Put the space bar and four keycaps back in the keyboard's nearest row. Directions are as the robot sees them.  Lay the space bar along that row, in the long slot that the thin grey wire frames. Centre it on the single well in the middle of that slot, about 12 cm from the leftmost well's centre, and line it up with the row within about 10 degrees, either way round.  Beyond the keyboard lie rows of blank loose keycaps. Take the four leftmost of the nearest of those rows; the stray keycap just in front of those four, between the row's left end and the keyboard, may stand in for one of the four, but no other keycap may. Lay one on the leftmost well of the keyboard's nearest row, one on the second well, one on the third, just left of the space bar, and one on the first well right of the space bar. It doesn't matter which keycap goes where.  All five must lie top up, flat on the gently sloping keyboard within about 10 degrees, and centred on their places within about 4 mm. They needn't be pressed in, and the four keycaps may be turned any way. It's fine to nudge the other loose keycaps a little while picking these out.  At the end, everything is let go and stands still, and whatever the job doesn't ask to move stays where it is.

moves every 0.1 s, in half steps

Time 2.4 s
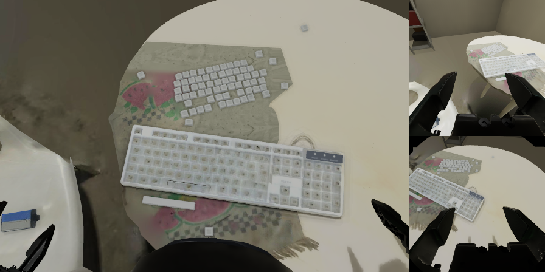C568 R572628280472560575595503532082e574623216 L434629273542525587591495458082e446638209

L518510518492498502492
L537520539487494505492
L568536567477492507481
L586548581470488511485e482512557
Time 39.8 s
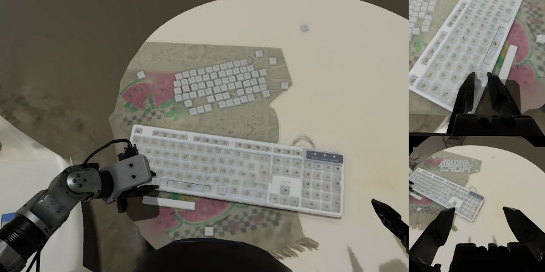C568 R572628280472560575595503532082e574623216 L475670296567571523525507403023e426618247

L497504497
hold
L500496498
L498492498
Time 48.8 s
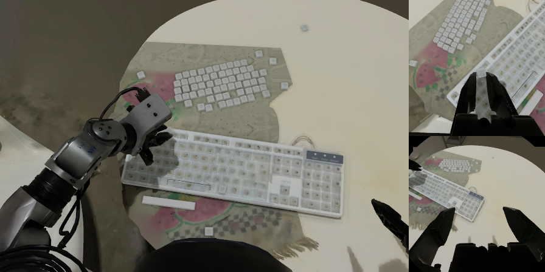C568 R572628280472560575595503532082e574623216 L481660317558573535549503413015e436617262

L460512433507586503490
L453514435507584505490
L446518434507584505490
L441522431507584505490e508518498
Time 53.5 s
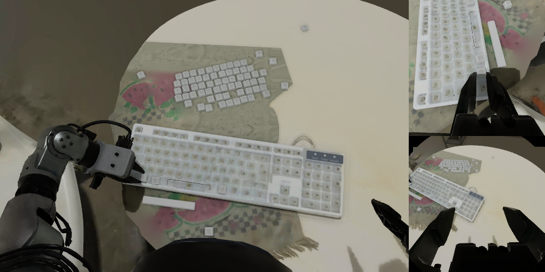C568 R572628280472560575595503532082e574623216 L468670298566574485468509406015e439621262

hold
L498500500500500500514
L498500500500500502509
hold
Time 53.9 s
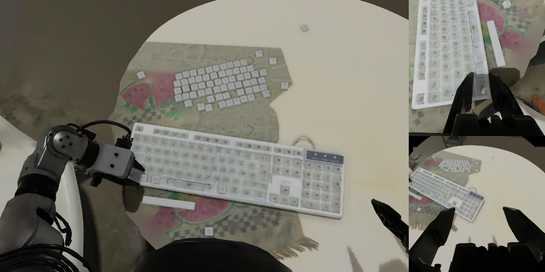C568 R572628280472560575595503532082e574623216 L468670298566574485468509406024e439621262

L500498500
L498496498
L497492497
L497484497
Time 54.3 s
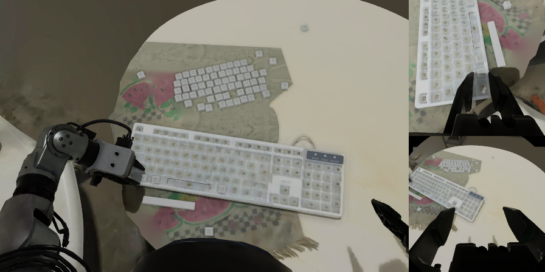C568 R572628280472560575595503532082e574623216 L467669298565575485467509406024e438620262

L499478496
L513460511499486496506
L523446528499472494506e469460491
L544452552498444492500e473464490
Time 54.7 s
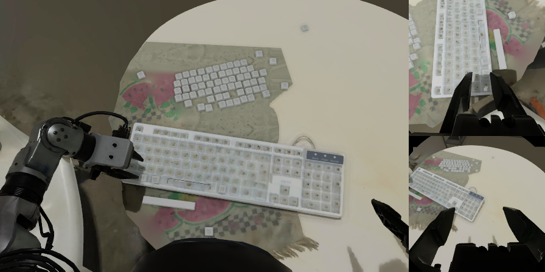C568 R572628280472560575595503532082e574623216 L469662302566575493479510403029e434617260

L561472562493426489500
L571486568493414489500
L561488572494410491500
L559492571494408491500
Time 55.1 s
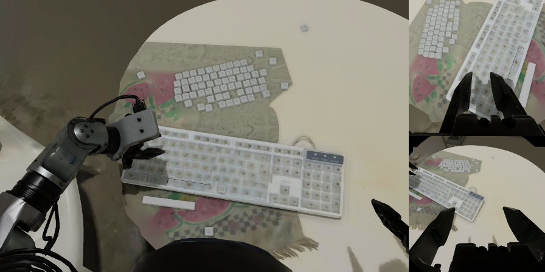C568 R572628280472560575595503532082e574623216 L480661314565572526530508405029e434616260

L555494572494408491500
L548498569494408493500
L544500566496410493500
L537504565497410495500e605556521
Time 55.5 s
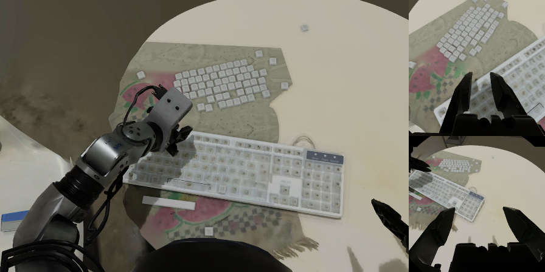C568 R572628280472560575595503532082e574623216 L492662326545570555575503434029e446624265

L532506569497408495500e623546518
L520516561497418497500
L501528557498426502500
L494530538502456502500
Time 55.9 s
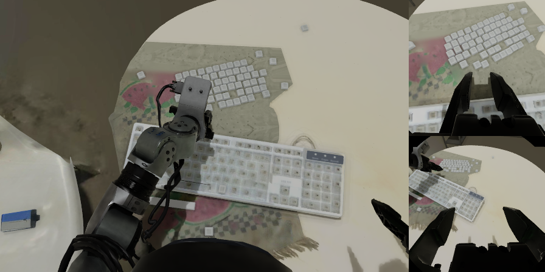C568 R572628280472560575595503532082e574623216 L498667334519572566597498474029e465629267

L492526520502480502500
L490508512505494503500
L503500505
L509492504
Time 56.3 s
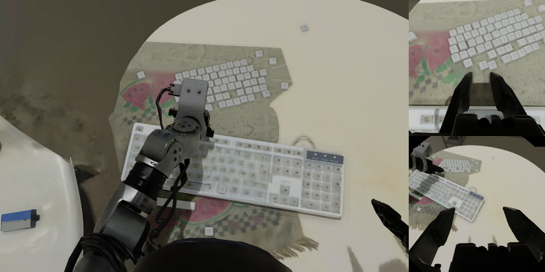C568 R572628280472560575595503532082e574623216 L496670336513573567598499481029e468629267

L509490504
L511490502
L511490502
L511490504
L511490502
L509492502
L509490502
L509490502
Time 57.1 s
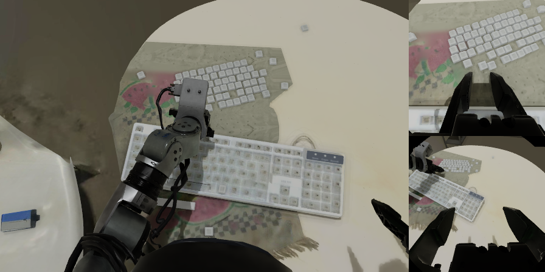C568 R572628280472560575595503532082e574623216 L496670336514572568598499481029e468629267

L509490502
L509492502
L509492502
L506494501
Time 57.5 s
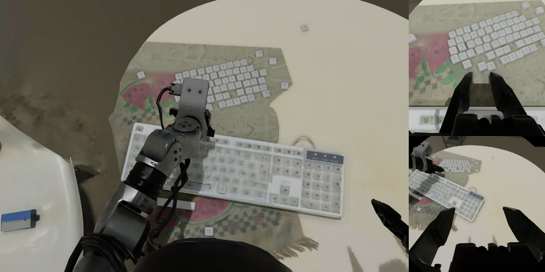C568 R572628280472560575595503532082e574623216 L497670336514572568598499481029e468629267

L507494503
L507494503
L506496501
L507494503
L507494503
L507494503
L507492503
L507492503
L507492503
L507492503
L511500504
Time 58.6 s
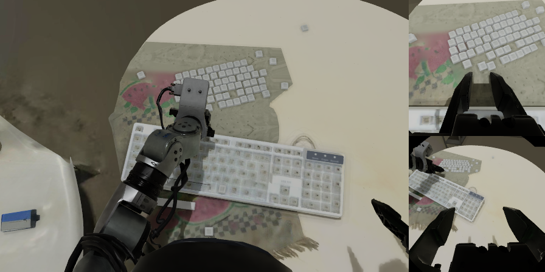C568 R572628280472560575595503532082e574623216 L497670336514572568598499481029e468629267

L512508508506504501500
L508514508
L503514505
L504508507
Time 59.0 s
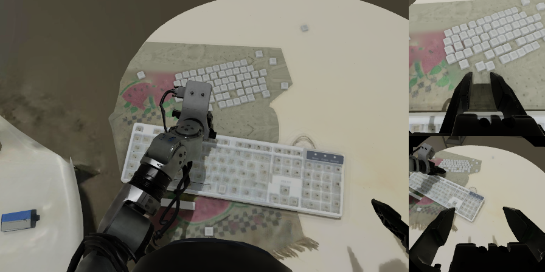C568 R572628280472560575595503532082e574623216 L498672336515571569598500479029e469629267

L505504511
L504504516
L504502520
L504502516
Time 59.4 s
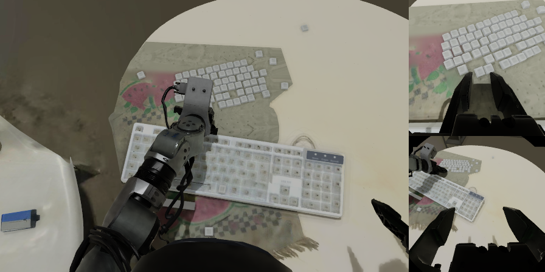C568 R572628280472560575595503532082e574623216 L499673339515570569598500479029e471626269

L500504510
L499502504500500502479
L500500502500500500479
L502498500500502500489
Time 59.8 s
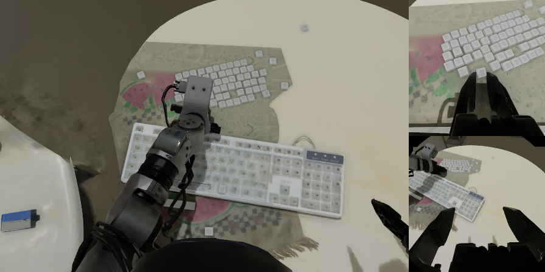C568 R572628280472560575595503532082e574623216 L498673340514570569598500480016e473625270

L502500500500502500493
L502498502500502500493
L500500500500500502493
hold
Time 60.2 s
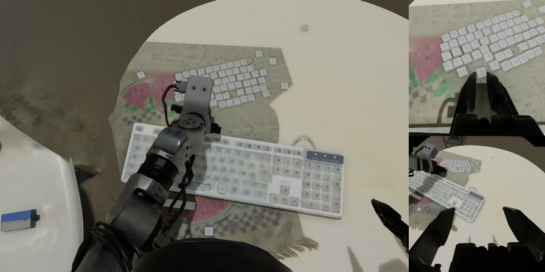C568 R572628280472560575595503532082e574623216 L498673340515571569598499479016e473625270

hold
hold
hold
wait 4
L500494500
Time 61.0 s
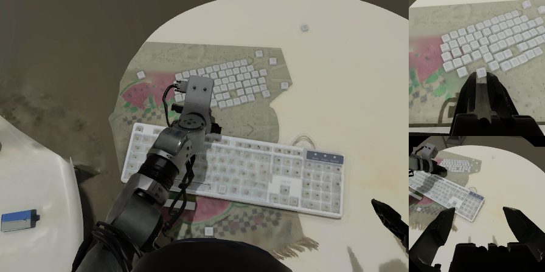C568 R572628280472560575595503532082e574623216 L499673340515570570598500479016e473625270

L500488500
L500478500
L496470501
L493450489
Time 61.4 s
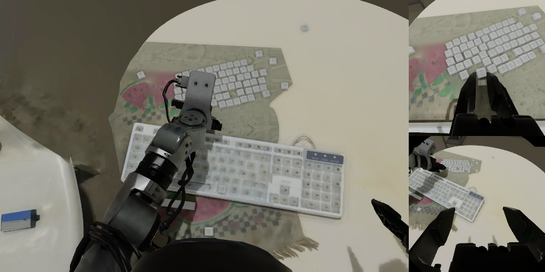C568 R572628280472560575595503532082e574623216 L498668340514570570598503479016e470625269

L489436478499500496490
L461444445501510496490
L437462420505518495490
L421474403507522494490
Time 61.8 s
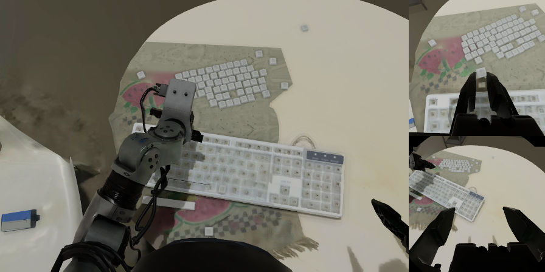C568 R572628280472560575595503532082e574623216 L488663330516570570597503474016e457632262

L429472401510526492490
L427482402510524492490
L425490404510522492490e404500390
L426498410510520490490e413484378
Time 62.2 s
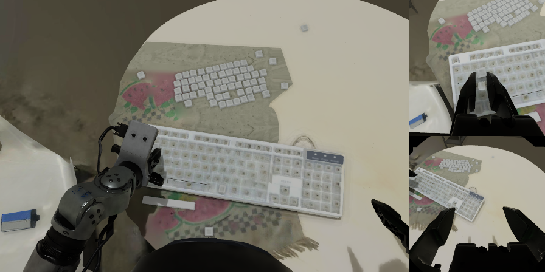C568 R572628280472560575595503532082e574623216 L473664310528568567592500461016e439635244

L418500416513518493490
L430510444516512496490
L452514468516510496490
L474516494512504497490
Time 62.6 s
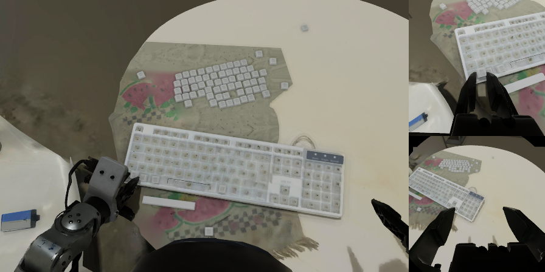C568 R572628280472560575595503532082e574623216 L463668298536564568589499454016e430630227

L478520501
L486514501
L489510498
L489504498
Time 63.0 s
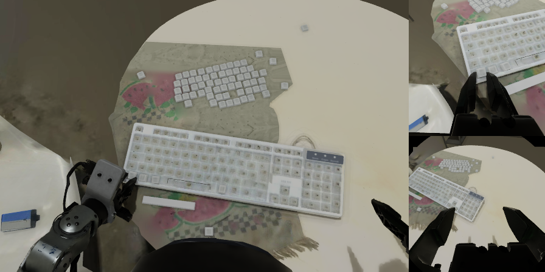C568 R572628280472560575595503532082e574623216 L463670299537562569588500453016e430630226

L489506496
L487504499
L487504499
L489504496
L489504496
L489502498
L489502498
L489504496
L489504496
L489504496
L489504496
L489504496
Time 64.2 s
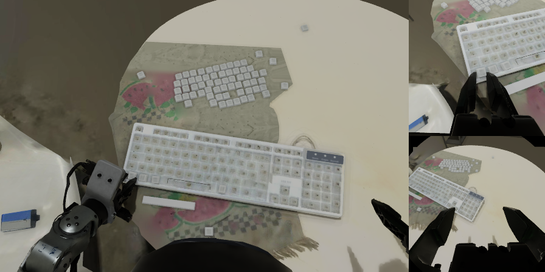C568 R572628280472560575595503532082e574623216 L462670299536562569588500453016e430630226

L489502498
L492500500
L494500499
L496502499
L496502499
L496502499
L496502499
L496502499
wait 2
L496498501
L496498501500502502490
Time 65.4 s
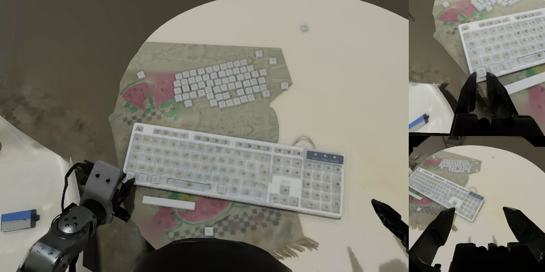C568 R572628280472560575595503532082e574623216 L461670299536563569589501454016e430630225

hold
L498500502
hold
hold
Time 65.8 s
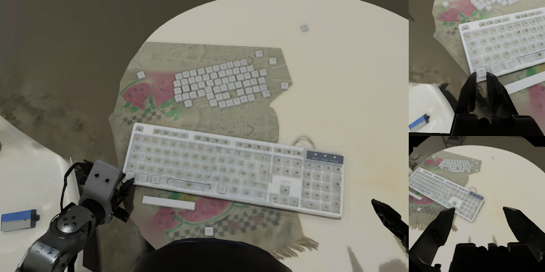C568 R572628280472560575595503532082e574623216 L461670299536563569588501453016e430630226

hold
hold
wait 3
L502500500500500500514
L502500500500500500509
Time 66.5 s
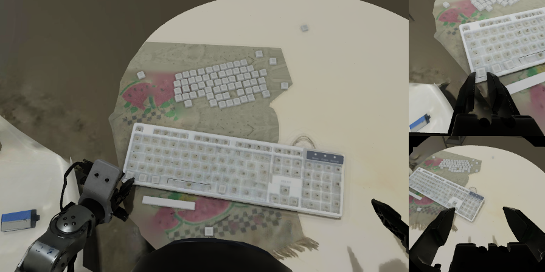C568 R572628280472560575595503532082e574623216 L461670299536563569588501453022e430630226

hold
hold
L502494500
L502490500
